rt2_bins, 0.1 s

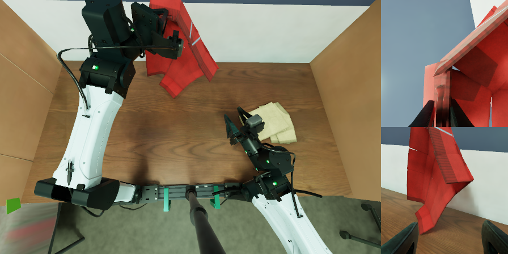R 264 -139 315, 90 44 0, 44 -90 1, 52. L 481 79 489, 86 -50 -12, -3 19 -98, 12. Camera 65 30 785, 32 -4 -95, -3 -100 4

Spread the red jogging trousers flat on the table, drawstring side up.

0 134 134 128 116 129 120 104 128 128 128 128 128 128 255
